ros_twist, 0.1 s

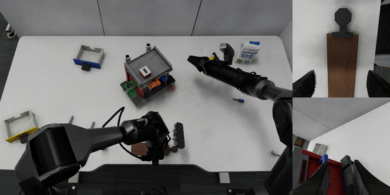R 474 -150 137, 63 71 -31, 26 -57 -78, 28. L 173 -12 52, 1 -4 -100, -100 -1 -1, 61. Camera -14 16 840, 43 1 -90, 2 -100 0

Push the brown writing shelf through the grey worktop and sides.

right_twist: {linear: {x: 0.000, y: 0.000, z: 0.000}, angular: {x: 0.00, y: 0.00, z: 0.00}}
right_gripper: {position: 0.029}
left_twist: {linear: {x: 0.000, y: 0.000, z: 0.000}, angular: {x: 0.04, y: 0.02, z: -0.01}}
left_gripper: {position: 0.062}
